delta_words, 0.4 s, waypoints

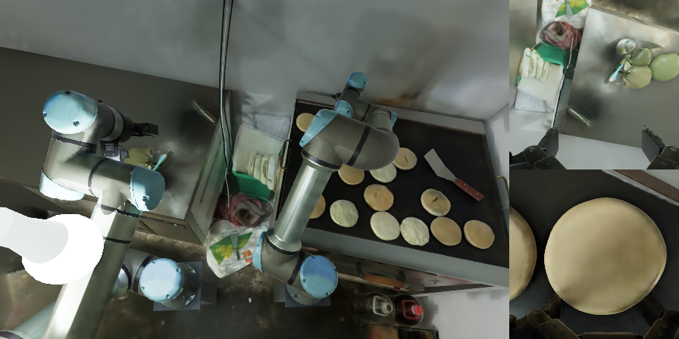R 416 1088 792, 0 100 0, 98 0 21, 88. L -325 659 452, -2 88 47, -100 0 -5, 88. Camera 1094, 2 89 46, 100 -2 0

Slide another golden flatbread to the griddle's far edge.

R left 2 down 1 away 5 ccw 1
